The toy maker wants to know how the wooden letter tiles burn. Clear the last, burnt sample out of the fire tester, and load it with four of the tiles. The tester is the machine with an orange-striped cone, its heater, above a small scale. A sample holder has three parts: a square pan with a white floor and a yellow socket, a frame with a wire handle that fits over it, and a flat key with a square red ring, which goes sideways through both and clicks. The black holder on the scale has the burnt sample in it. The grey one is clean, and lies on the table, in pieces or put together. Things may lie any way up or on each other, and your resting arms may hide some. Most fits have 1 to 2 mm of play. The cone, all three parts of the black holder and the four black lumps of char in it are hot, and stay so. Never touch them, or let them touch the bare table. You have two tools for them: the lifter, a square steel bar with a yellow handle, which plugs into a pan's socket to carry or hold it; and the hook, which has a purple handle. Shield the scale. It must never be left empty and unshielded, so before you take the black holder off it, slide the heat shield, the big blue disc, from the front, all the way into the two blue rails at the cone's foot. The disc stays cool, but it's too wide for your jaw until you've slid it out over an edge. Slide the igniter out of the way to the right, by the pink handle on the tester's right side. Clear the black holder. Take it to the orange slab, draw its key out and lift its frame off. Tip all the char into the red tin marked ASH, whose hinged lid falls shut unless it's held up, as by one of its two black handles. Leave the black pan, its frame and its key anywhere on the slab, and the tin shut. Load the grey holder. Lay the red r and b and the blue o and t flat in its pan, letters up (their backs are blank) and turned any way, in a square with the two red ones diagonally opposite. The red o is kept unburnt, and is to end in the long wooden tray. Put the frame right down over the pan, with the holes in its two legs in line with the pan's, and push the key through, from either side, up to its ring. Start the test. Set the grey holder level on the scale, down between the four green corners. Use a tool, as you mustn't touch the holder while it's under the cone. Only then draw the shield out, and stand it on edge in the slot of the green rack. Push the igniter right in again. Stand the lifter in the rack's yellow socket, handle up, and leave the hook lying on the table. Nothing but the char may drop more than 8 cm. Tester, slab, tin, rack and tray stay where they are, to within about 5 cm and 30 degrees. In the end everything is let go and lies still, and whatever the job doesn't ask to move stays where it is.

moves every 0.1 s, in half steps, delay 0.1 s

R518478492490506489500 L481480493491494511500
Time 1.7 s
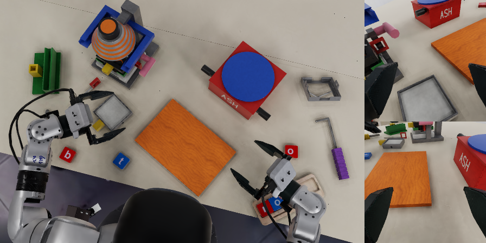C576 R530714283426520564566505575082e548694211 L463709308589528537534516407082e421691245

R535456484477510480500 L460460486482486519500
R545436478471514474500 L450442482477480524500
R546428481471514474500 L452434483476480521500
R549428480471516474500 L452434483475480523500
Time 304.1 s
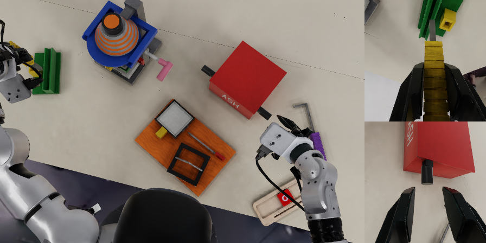C576 R548711302468562572556451567032e563677224 L409696334503588547404517476020e425651276

L479492513506522529490
L486504508503510518490
L492510505502504508490
L494512506
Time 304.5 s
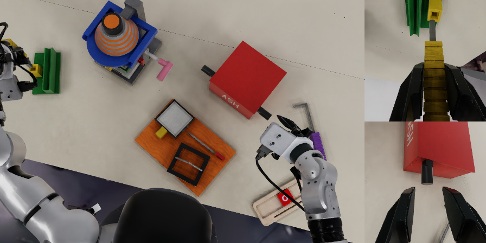C576 R548711302468562572556451567032e563677224 L406696336497587549401503488020e423651275

L496510507
L496514507502502504490
L496514507e502496501
L499506506e502494501
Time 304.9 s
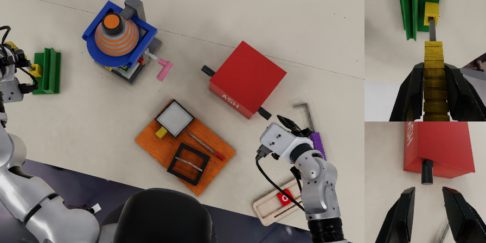C576 R548711302468562572556451567032e563677224 L405699336496587549401502489020e423653275

L497502505
L490500501
L492496505
L494494506
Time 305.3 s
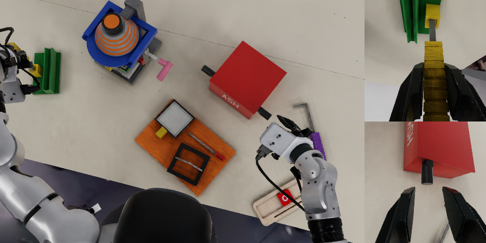C576 R548711302468562572556451567032e563677224 L406700336496587549401502489020e423652275

L495494504
L496496502
hold
hold
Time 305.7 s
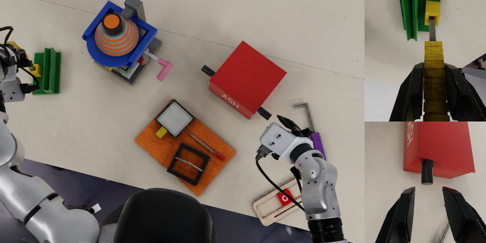C576 R548711302468562572556451567032e563677224 L406700336496587550401501490020e423652275

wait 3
L502502501
L503504502502498501490
L503504502
L506504501
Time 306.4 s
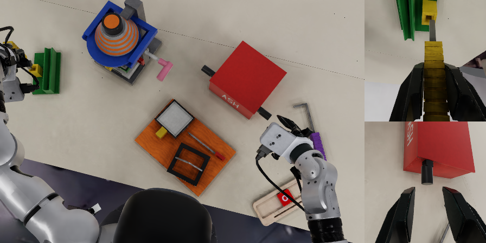C576 R548711302468562572556451567032e563677224 L405700336494586550401500489020e423652275

hold
hold
L503508499
L503516499
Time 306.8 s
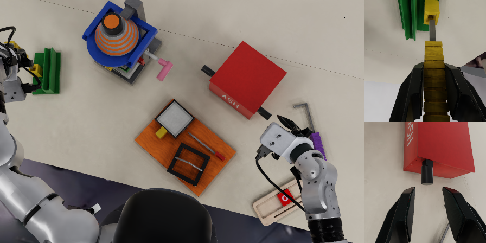C576 R548711302468562572556451567032e563677224 L406700337494586550401500488020e423653275

L502522501
L502522501
L502522501
L500520500
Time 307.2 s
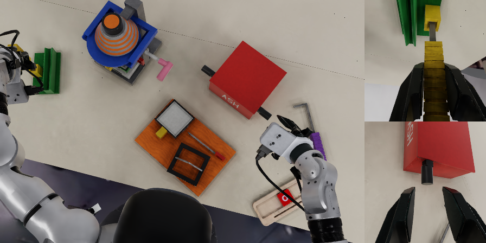C576 R548711302468562572556451567032e563677224 L406704337494586550401500489020e423654274

L502518501
L502516501
L500516500
L500518500
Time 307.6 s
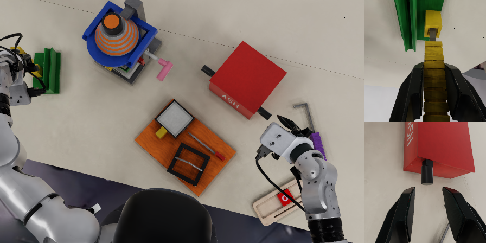C576 R548711302468562572556451567032e563677224 L406707337495586550401500489020e423656275

L500512500
L500506500
hold
hold
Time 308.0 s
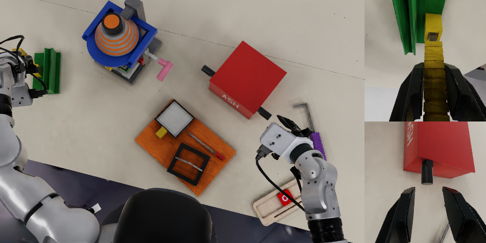C576 R548711302468562572556451567032e563677224 L406709337495586550401500489020e423657275

hold
hold
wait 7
L500500500500500500527
L500500500500500500527
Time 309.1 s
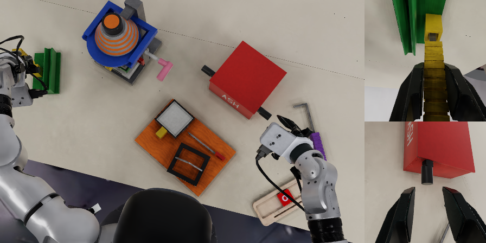C576 R548711302468562572556451567032e563677224 L406709337495586550401501488023e423657275

L500500500500500500518
hold
hold
hold
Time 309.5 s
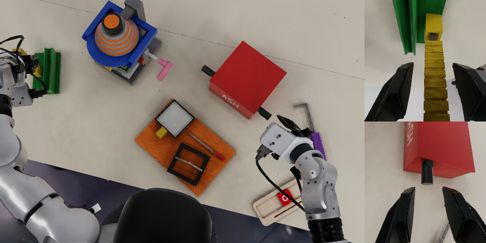C576 R548711302468562572556451567032e563677224 L406709337495586550401501488045e422657274

hold
L502500480
L504498461
L518496450
L533492457503504495500
L540494468504502481500
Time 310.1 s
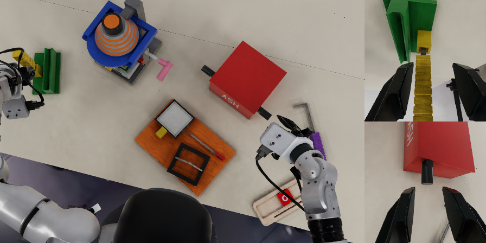C576 R548711302468562572556451567032e563677224 L404710328492587549401499487045e417654267

L545496478507500469500
L545498491506496457500
L542498499506494455500
L540498503505494452480
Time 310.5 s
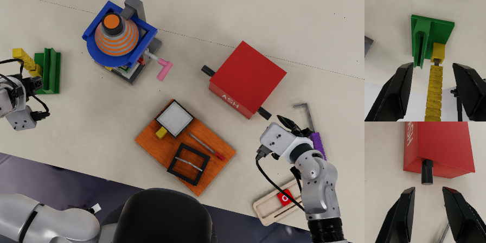C576 R548711302468562572556451567032e563677224 L411710324507586550402516486045e414651262

L538500499505494452480
L536500498505494452489
L537498501505492452500
L536494502507492453500
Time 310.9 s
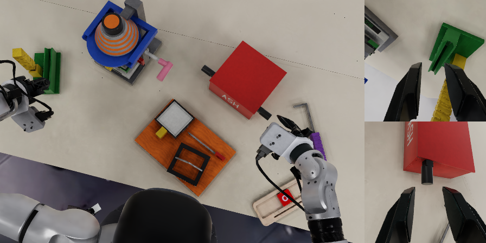C576 R548711302468562572556451567032e563677224 L418711324529580553411543483025e413653262

L534492501509490454500
L533486503515490455500
L534482509519488456500
L536478510521488457500
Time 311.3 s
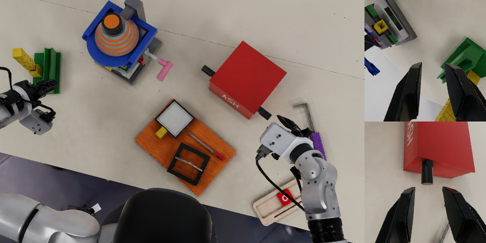C576 R548711302468562572556451567032e563677224 L424711323546568558427566480025e413655261

L534472513523486458500
L535472511523486458500
L532472512524486456500
L533472510524486456489
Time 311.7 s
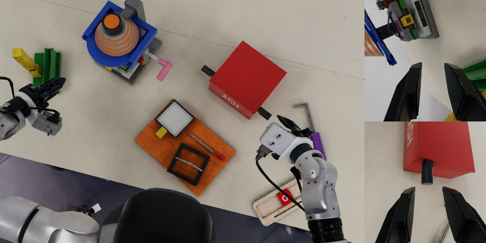C576 R548711302468562572556451567032e563677224 L430708324555548569447584484025e412657259

L532472509523484458489
L536470505523484458494
L541472501521486457500
L549472496519488456500e495528485
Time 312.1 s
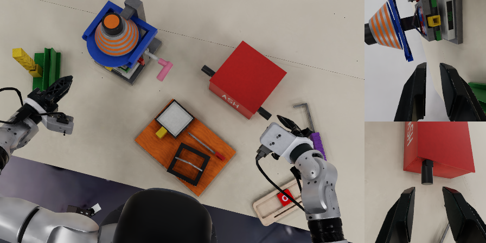C576 R548711302468562572556451567032e563677224 L437704325557524578472595491015e411660258

L550472494517488459500e496530486
L538472499513492470500
L532470512512496479500
L527484513507498483500
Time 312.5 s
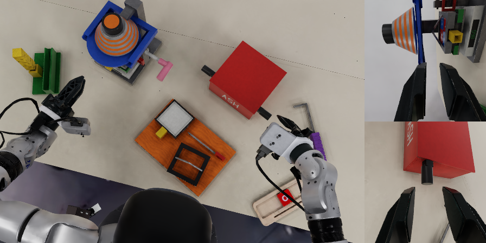C576 R548711302468562572556451567032e563677224 L444701325555506583493600498015e411664256

L529486515506498485500
L520488509505498491500
L514490511503498495500
L513492513
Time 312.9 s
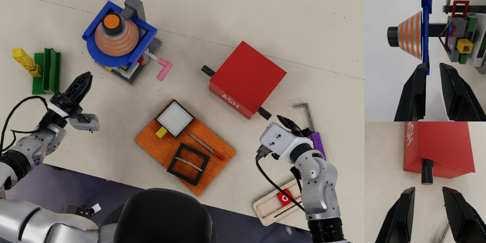C576 R548711302468562572556451567032e563677224 L448700327554500584499600500015e412667257

L512492514
L510494515
L510494515
L507494511
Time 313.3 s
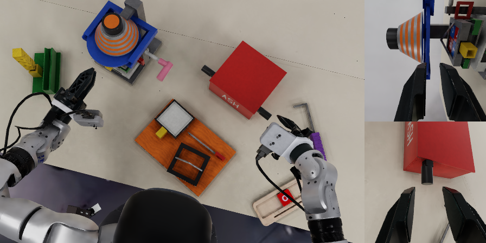C576 R548711302468562572556451567032e563677224 L450699329554499584501600500015e413668258

L506496506
L504496500
L504494500
L504494500
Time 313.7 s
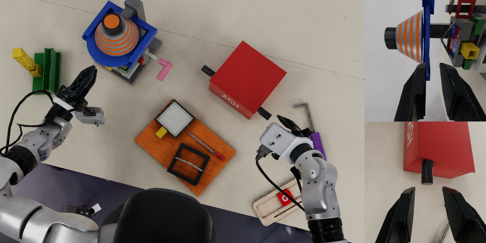C576 R548711302468562572556451567032e563677224 L450699330553499585501600500015e413669259

L504494500
L504494500
L503494499
hold
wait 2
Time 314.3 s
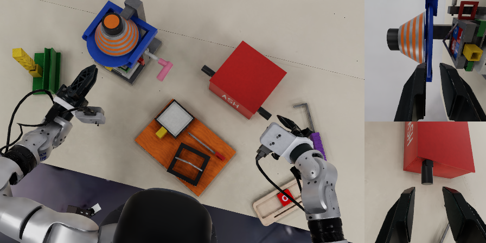C576 R548711302468562572556451567032e563677224 L450698330553499584501600501015e413669259

hold
L500498507
L504496514
L505496519
L509500517
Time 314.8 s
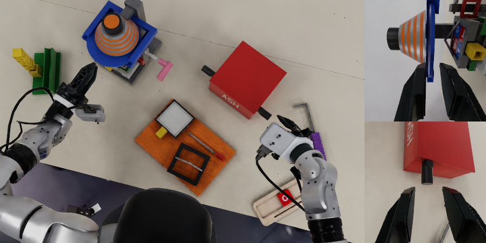C576 R548711302468562572556451567032e563677224 L451698332553499585501600501015e414669260

L506502513
L507502511
L509502512
L510502511
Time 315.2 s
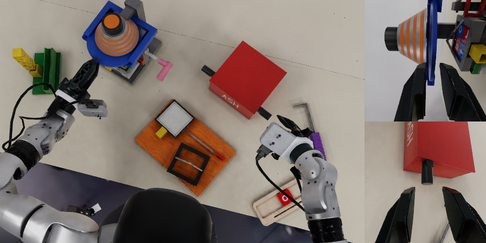C576 R548711302468562572556451567032e563677224 L452698334553498585501600501015e415670261

L508502507
L503502502
L504502500501500503485
L504502500500500500485
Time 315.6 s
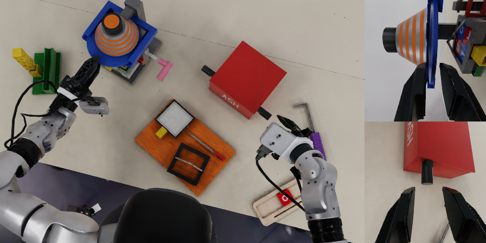C576 R548711302468562572556451567032e563677224 L452698335553499585501600501009e415671262

L504502500
L504502500
hold
hold
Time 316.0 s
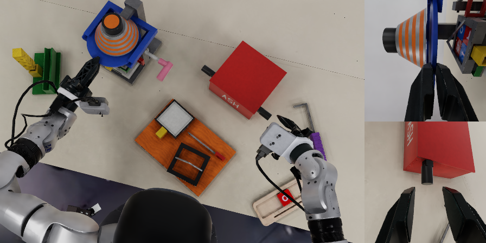C576 R548711302468562572556451567032e563677224 L452698335553498585501600501004e415671262

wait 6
L496500491
L492500482
L480500463
L470500452
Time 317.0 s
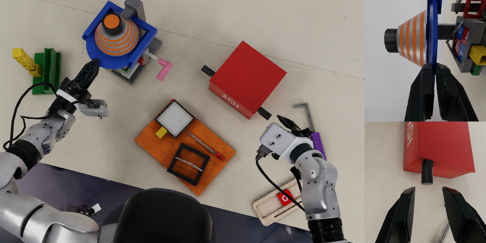C576 R548711302468562572556451567032e563677224 L451698333553499585500600502004e414670260

L467500446
L467500446
L479500465
L480500467
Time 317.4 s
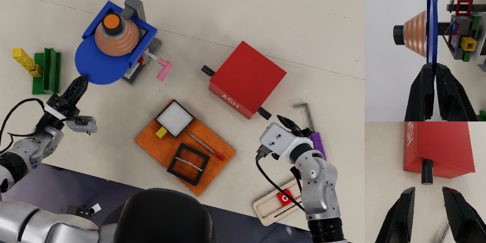C576 R548711302468562572556451567032e563677224 L446698324554499584500600502004e411665256

L477500468
L474500466
L484498479
L487498483
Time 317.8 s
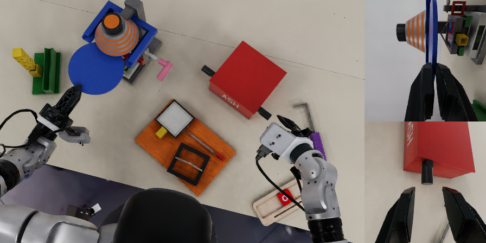C576 R548711302468562572556451567032e563677224 L443698319554499584500600501004e410661254

L485500482
L483502481
L484500484
L486500485
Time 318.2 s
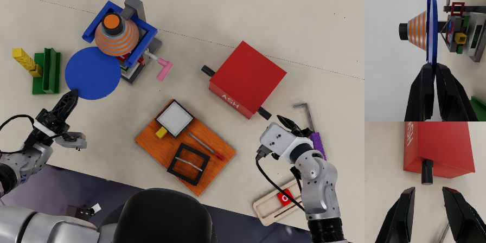C576 R548711302468562572556451567032e563677224 L441698316554498584500600502004e409660253

L486502485
L485502482
L488502488
L491502492
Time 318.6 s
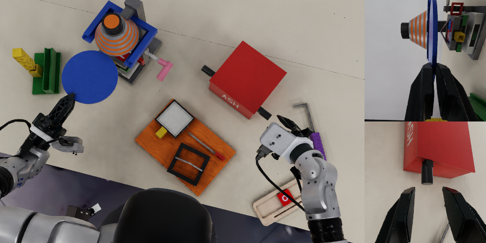C576 R548711302468562572556451567032e563677224 L440697314554498584500600502004e409659252

L492502498
L492502498
L492504498
L492504498
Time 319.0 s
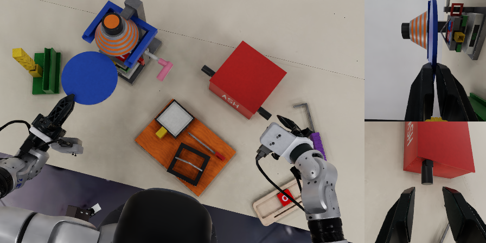C576 R548711302468562572556451567032e563677224 L440697313554498584501600502004e409658252

L494502499
L497502498
hold
hold
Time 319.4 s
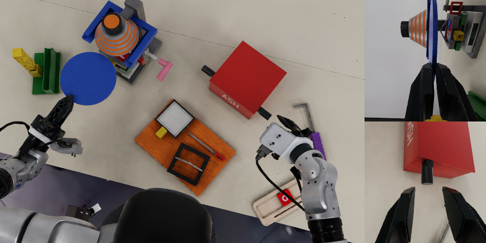C576 R548711302468562572556451567032e563677224 L439698313553498585501600501004e409658252

hold
hold
L483500502497490489496
L464500502495480476496
L457498502493474465496
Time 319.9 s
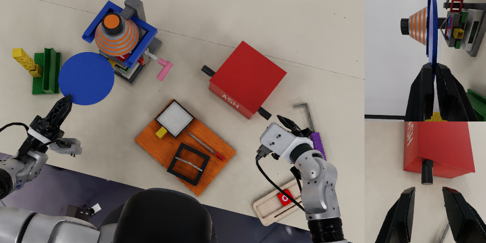C576 R548711302468562572556451567032e563677224 L437698313550498586504600501004e409658252

L458498505493474461496
L469496510492480458496
L476498509493484456496
R477482507507492492500 L483498509493490461496
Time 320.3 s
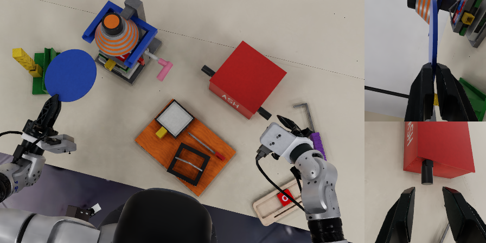C576 R548711302468562572556451567032e563677224 L430698314536493593526597498004e409660251

R454464515513484487500 L488498509494492464496
R440454518515478483500 L490498508493494468496
R439454517515478483500 L492498509493494468496
R437456516513478482500 L492498509495494469496
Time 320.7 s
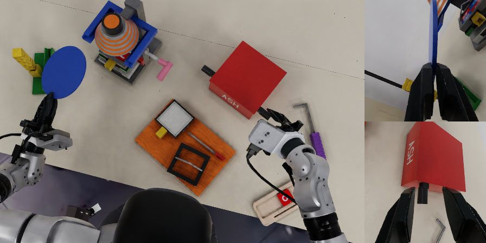C576 R540705305464558573546443568032e563676226 L428697315529490595545589495004e409662250

R441458514513480482500 L492498509495494469496
R437464516514478480500 L492496509496494467496
R433468516514478480500 L492496509494492466496
R440476516512480484500 L495496509495494469496
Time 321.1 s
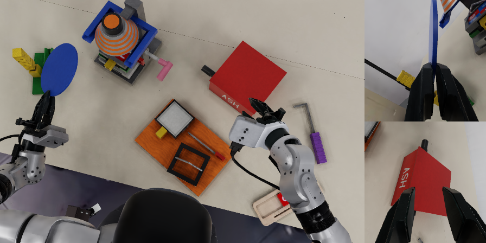C576 R530696309460555573530433567032e563675233 L426698316523489597561579495004e409664250

R437486516511478481500 L494496510494494466496
R431494519515476479500 L492496509494494464496
R444498516513480482500 L492496509497494470496
R444512516513480482500 L492494509497494470496e501512491
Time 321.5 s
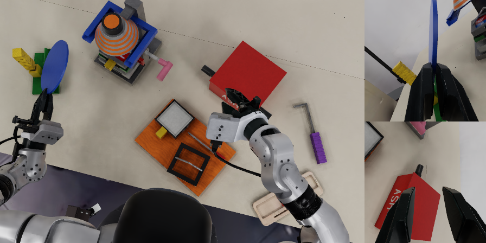C576 R518692312456553572513424564032e561675241 L424697318516490598575566495004e409665250

R437516521515478479500 L492496509494494466496
R444512520515480483500 L494494510497494470496
R448524521516482481500 L497490512498496468496
R441532521516480481500 L495494513496494467496
